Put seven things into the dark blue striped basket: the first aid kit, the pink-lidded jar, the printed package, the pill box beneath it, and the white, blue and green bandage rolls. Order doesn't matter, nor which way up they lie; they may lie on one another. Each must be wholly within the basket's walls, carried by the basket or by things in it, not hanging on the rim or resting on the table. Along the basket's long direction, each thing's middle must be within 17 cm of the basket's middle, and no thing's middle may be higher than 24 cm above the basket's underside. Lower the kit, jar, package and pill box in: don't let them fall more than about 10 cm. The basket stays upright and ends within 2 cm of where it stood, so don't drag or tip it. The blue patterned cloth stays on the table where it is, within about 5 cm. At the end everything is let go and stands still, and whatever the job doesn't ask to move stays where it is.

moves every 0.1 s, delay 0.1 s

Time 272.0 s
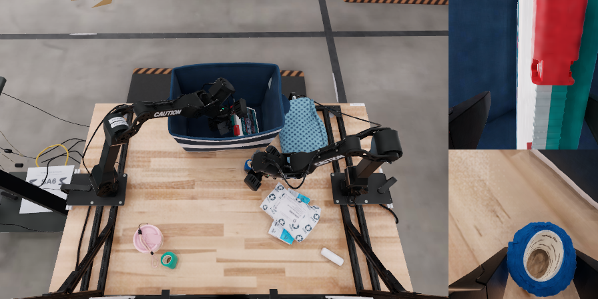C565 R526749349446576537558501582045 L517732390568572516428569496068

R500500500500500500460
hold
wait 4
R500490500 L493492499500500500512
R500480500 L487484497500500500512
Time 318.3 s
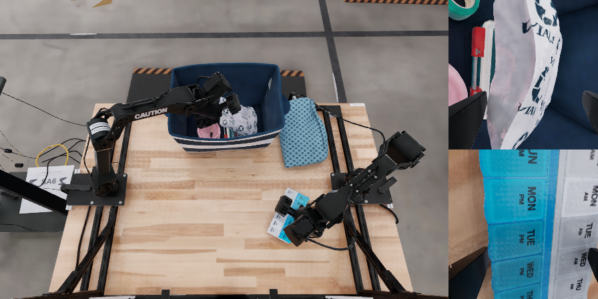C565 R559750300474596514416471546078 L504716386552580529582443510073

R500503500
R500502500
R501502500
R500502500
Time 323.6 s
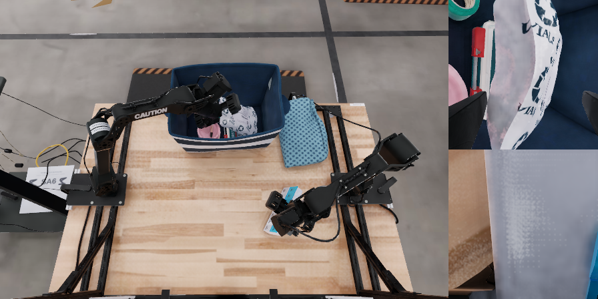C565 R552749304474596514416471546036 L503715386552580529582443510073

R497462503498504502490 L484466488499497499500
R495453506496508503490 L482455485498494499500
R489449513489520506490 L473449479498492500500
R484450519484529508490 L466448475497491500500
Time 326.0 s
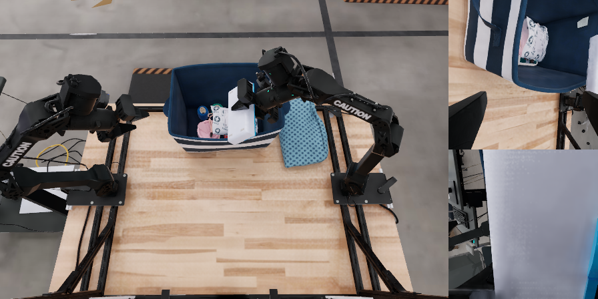C565 R507679370423564503563577487036 L439671354567565536568427507073

R469533551493512496490
R468541545506502493490
R469548534516494491490
R471552528519491491490
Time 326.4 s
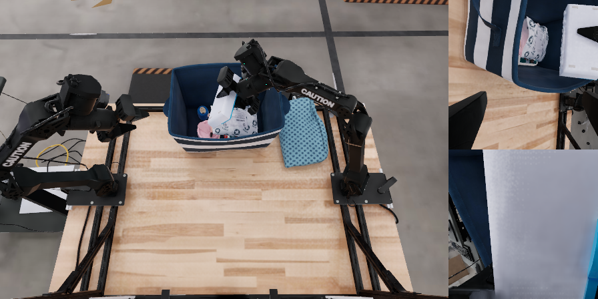C565 R495696388429570510568571482036 L439671354567565536568427507073

R478545517512494495490
R484537509505497498490
R489527503
R492521502
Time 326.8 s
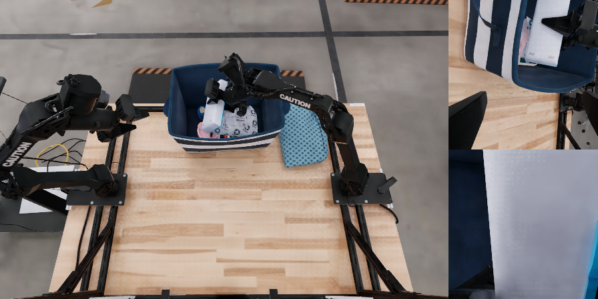C565 R488712392432572513572569495036 L439671354567565536568427507073

R496511501
R498503500
hold
hold
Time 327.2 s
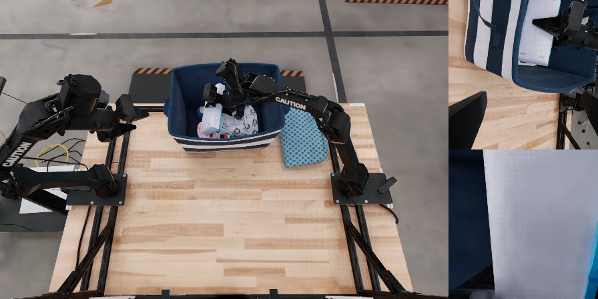C565 R487715392432572513572569496036 L439671354567565536568427507073

R501500501
R501501501
R500502499
R500503499
R500503500
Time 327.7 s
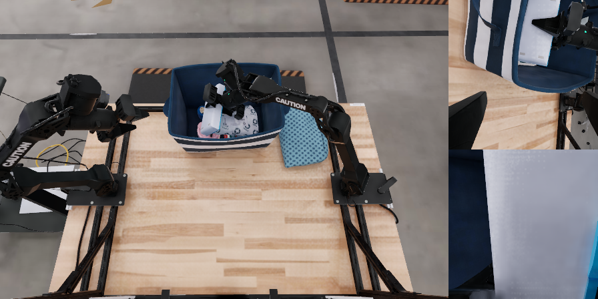C565 R487716392432572513572569496036 L439671354567565536568427507073

hold
R500502500
hold
R500502500
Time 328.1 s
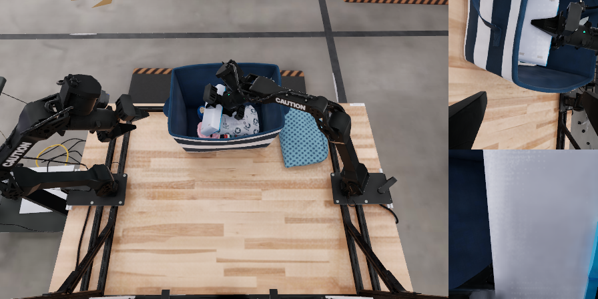C565 R487717392432572513572569496036 L439671354567565536568427507073

R501501500
R501503500
R500503499
R500502500
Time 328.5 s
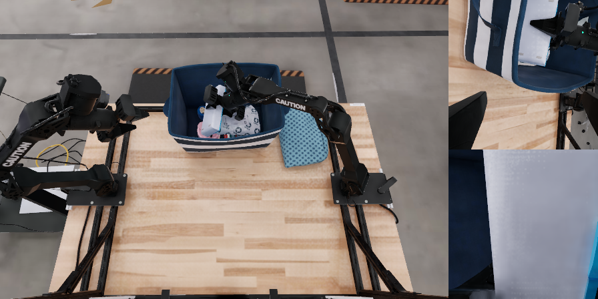C565 R487718392432572513572569496036 L439671354567565536568427507073

R500502499
R500502499
R500502500
R501502501
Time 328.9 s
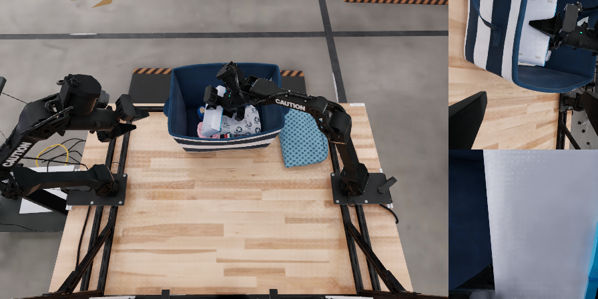C565 R487718392432572513572569496036 L439671354567565536568427507073

R501503500
R501504500
hold
R500502500
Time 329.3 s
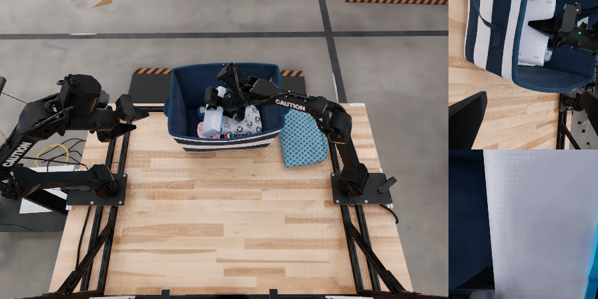C565 R488719392432572514572569496036 L439671354567565536568427507073

R500502500
R500503500
R500502500
R500502500
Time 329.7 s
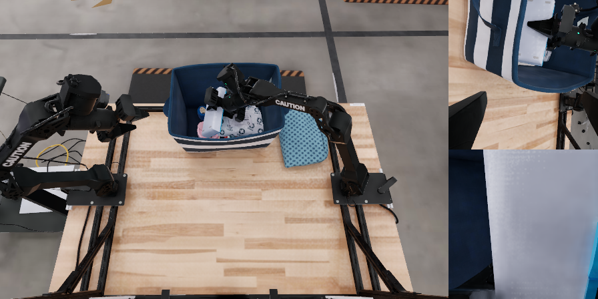C565 R488720392432572514572569496036 L439671354567565536568427507073

R501502500
R501502500
R500502499
R499501500
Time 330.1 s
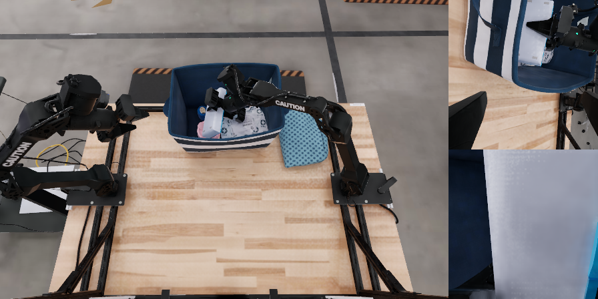C565 R488721393432572514573569495036 L439671354567565536568427507073

R500503499
R500502499
R500502499
hold
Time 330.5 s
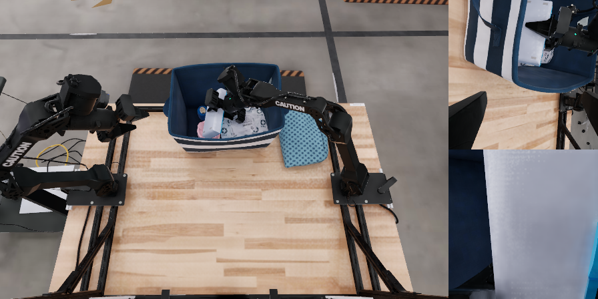C565 R488722392432572514573569495036 L439671354567565536568427507073

hold
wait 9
R501501500500501500521
R500500500500500500521
R500500500500500500515
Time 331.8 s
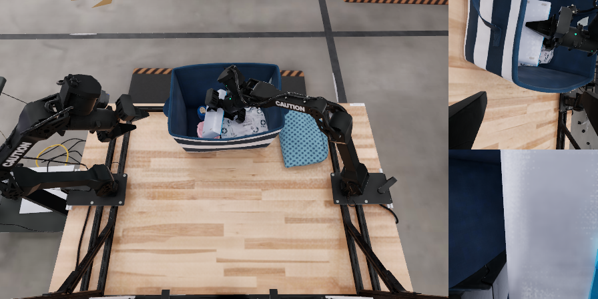C565 R488722392432572514572569496054 L439671354567565536568427507073

hold
hold
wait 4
R507491499
R514483497
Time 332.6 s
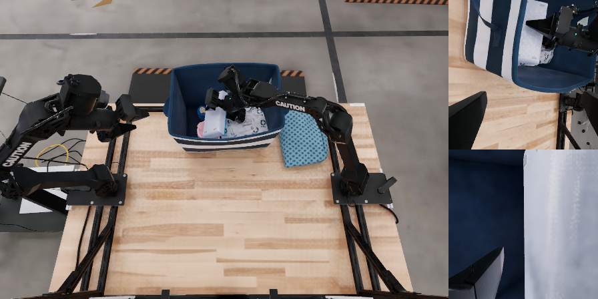C565 R489721392432572514572569495055 L439671354567565536568427507074

R526469494
R534459492
R538450486499507497500
R538445479497513495500
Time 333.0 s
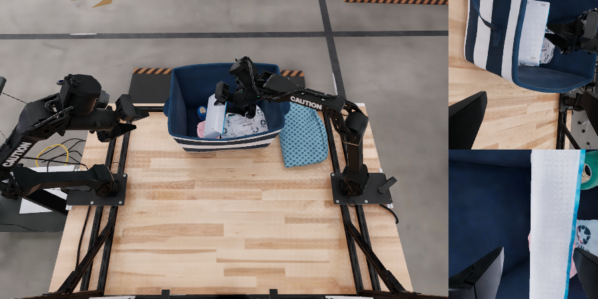C565 R501705389433573515573568494055 L439671354567565536568427507073

R542449472498514493500
R547454470499513492500
R554466470501507492500
R559473469503501493500
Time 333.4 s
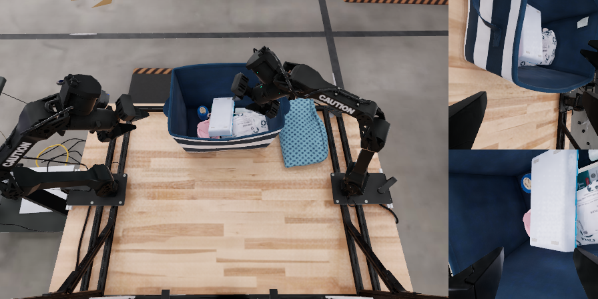C565 R519686377444579525577561480055 L439671354567565536568427507073

R563480470504497495500
R564482471505496496500
R564483471506495500500
R564485471507495503500
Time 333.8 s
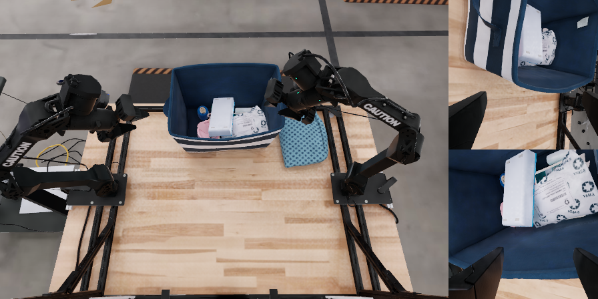C565 R544677365446580527580558488055 L439671354567565536568427507074

R559487473509496507500
R554488476511497510500
R538491483509498510500
R525494489507498508500
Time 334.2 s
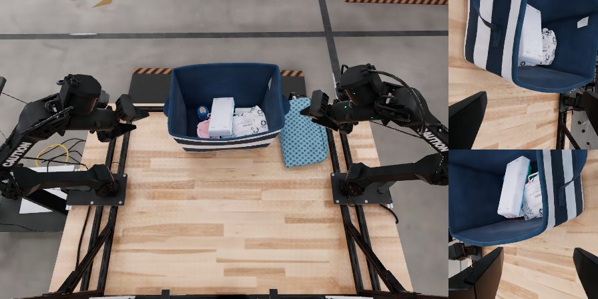C565 R565671356435568535572569501055 L439671354567565536568427507073

R512498494503499504500
R504500498
hold
hold
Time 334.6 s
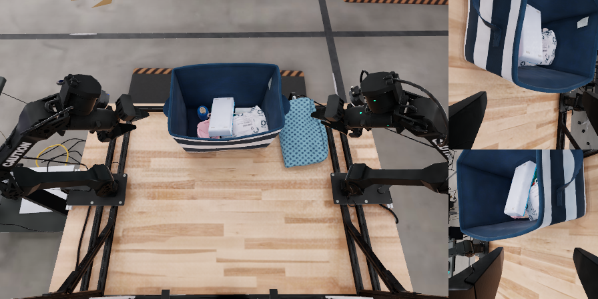C565 R568671354433565536570571503055 L439671354567565536568427507073

hold
hold
hold
hold
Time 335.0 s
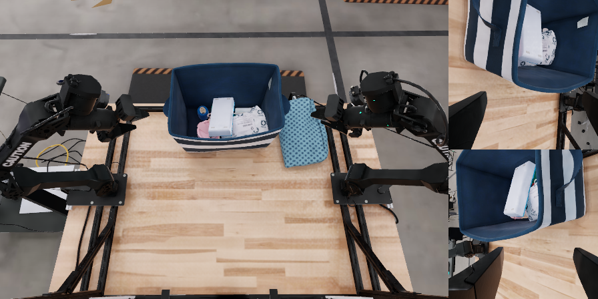C565 R568671354433565536570571503055 L439671354567565536568427507073

hold
hold
hold
hold
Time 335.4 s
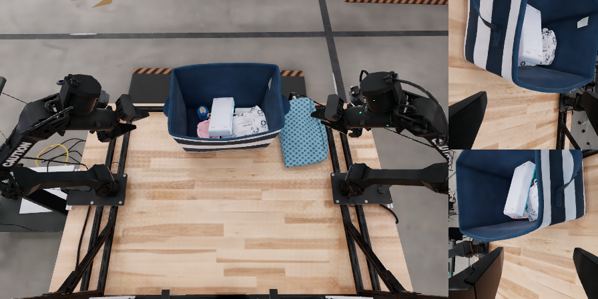C565 R568671354433565536570571503055 L439671354567565536568427507073

hold
hold
hold
hold
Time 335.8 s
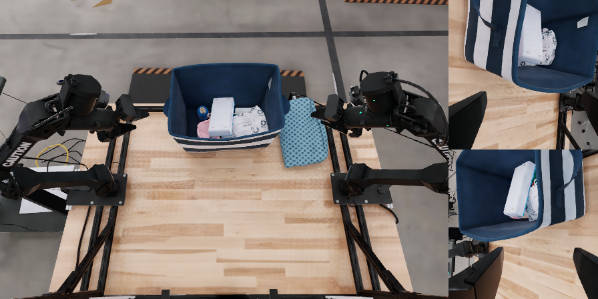C565 R568671354433565536570571503055 L439671354567565536568427507073

done
